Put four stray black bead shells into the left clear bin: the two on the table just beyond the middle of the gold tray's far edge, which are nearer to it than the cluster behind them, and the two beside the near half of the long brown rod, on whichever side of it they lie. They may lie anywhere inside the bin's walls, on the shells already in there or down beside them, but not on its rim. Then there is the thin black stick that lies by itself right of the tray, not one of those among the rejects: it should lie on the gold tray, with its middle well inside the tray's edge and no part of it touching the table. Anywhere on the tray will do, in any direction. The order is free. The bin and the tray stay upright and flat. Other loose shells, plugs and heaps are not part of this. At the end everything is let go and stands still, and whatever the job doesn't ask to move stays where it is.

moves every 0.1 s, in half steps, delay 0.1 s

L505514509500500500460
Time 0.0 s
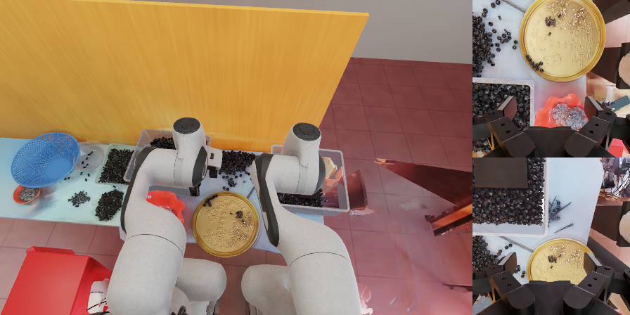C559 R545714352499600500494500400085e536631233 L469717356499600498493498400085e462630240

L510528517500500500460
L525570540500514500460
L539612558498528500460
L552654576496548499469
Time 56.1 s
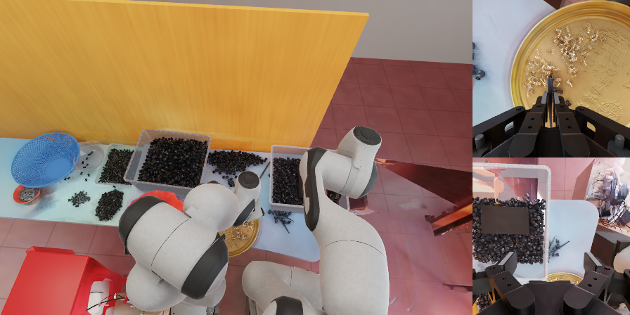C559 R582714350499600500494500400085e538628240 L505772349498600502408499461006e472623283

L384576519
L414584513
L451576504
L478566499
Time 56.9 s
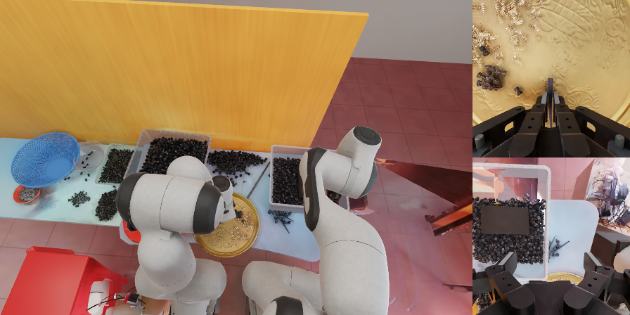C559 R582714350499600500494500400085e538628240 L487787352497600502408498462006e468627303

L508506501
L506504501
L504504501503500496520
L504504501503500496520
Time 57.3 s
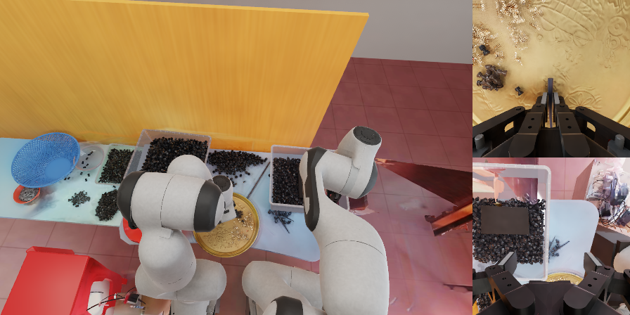C559 R582714350499600500494500400085e538628240 L487787352497600503408499462006e468627304

L502504498500500498520
L503504494498500498510
L503502494
hold
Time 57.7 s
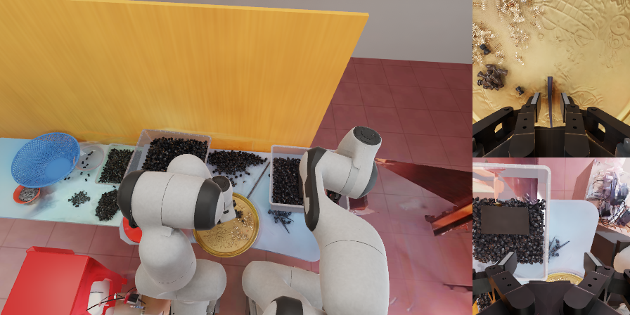C559 R582714350499600500494500400085e538628240 L488787352498600503408500462026e468627304

hold
hold
L494500501
L494500499
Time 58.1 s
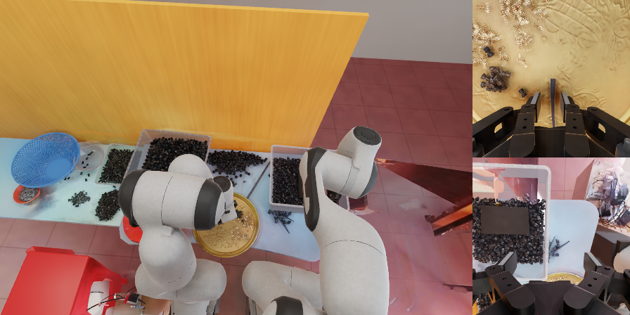C559 R582714350499600500494500400085e538628240 L488787352499600503408500462026e469627305

L494500499
hold
hold
hold
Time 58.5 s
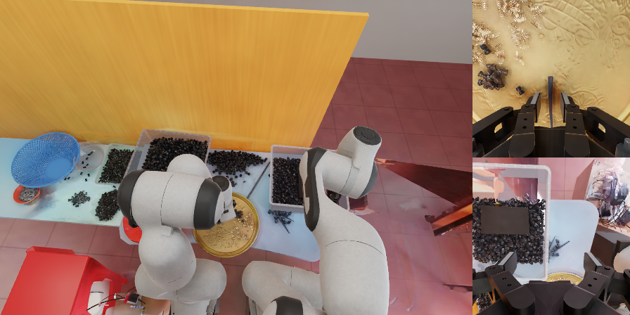C559 R582714350499600500494500400085e538628240 L487787352499600503408500462026e468627305

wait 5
L502482500
L502466500
L508422499
L509382495
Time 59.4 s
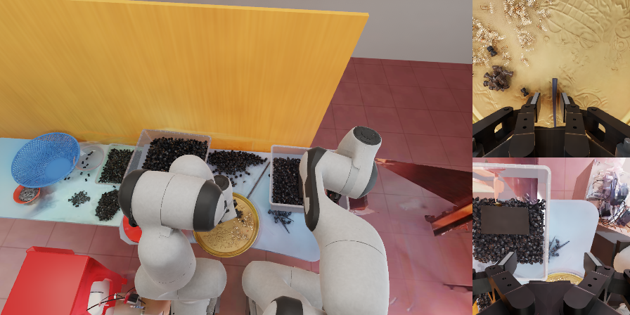C559 R582714350499600500494500400085e538628240 L490786353502600501408502461026e469626299

L513360494505502507500e516464274
L519348494507502507500
L517374492509502505540
L510406489508502503540
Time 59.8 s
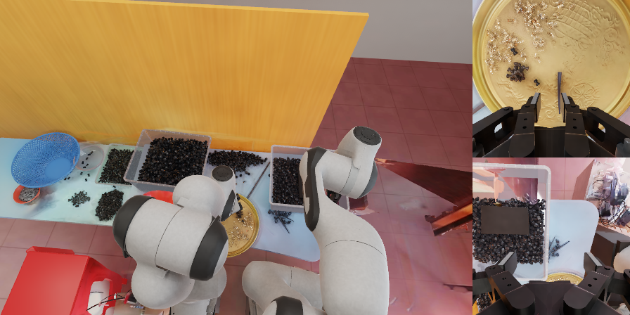C559 R582714350499600500494500400085e538628240 L493769353499600501408500461027e472623280

L502446486504500503540
L498476486500500500540
L500490488498500500532
L501494490498500500520
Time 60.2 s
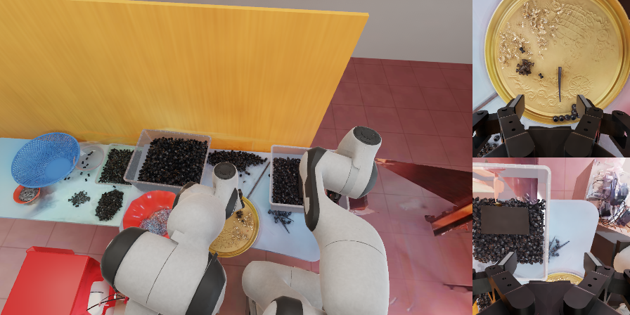C559 R582714350499600500494500400085e538628240 L492763353498600504408500462078e471623268

L505494491498500500507
L505492493
L505492493
L503492496
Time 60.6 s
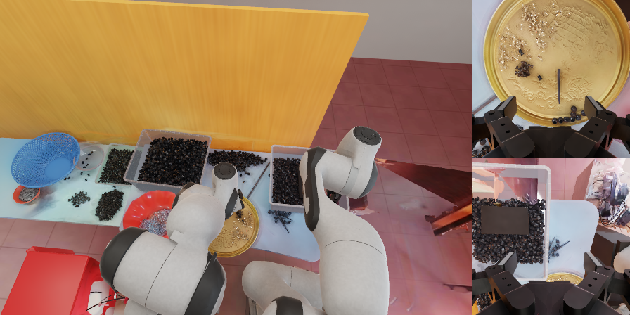C559 R582714350499600500494500400085e538628240 L493763352499600503407500462085e471623267

L502492498
L500492500
L498494502
hold
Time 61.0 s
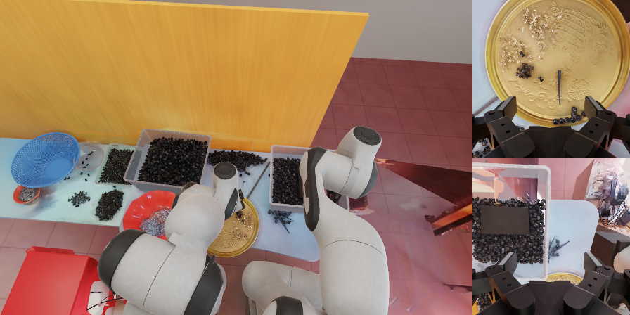C559 R582714350499600500494500400085e538628240 L493762352499600503407500462085e470623267

hold
hold
L498504498
L498504498
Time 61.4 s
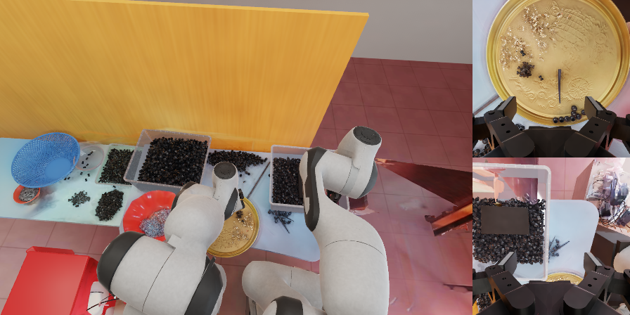C559 R582714350499600500494500400085e538628240 L493762352499600503408500462085e470623266

hold
hold
hold
hold
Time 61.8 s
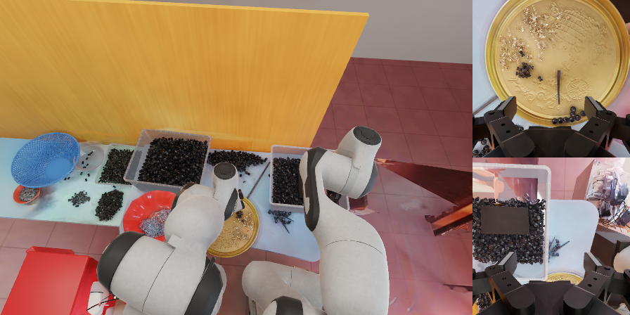C559 R582714350499600500494500400085e538628240 L493762352499600503408500462085e470623266

hold
hold
hold
hold
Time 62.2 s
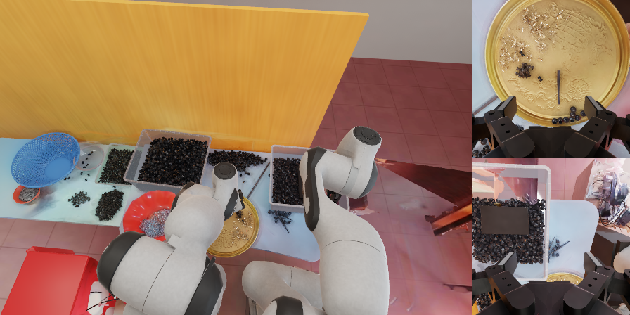C559 R582714349499600500494500400085e538628240 L493762352499600503408500462085e470623266

hold
hold
hold
hold
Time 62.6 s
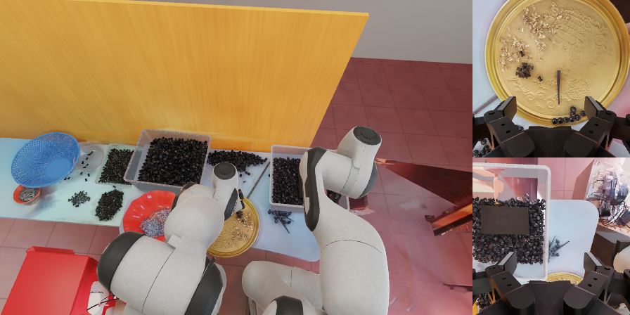C559 R582714349499600500494500400085e538628240 L493762352499600503408500462085e470623266

hold
hold
hold
hold
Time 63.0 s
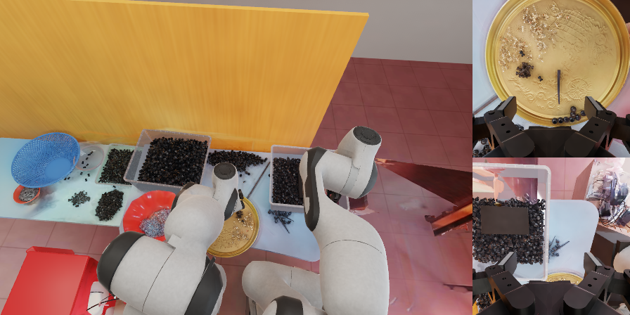C559 R582714349499600500494500400085e538628240 L493762352499600503408500462085e470623266

done
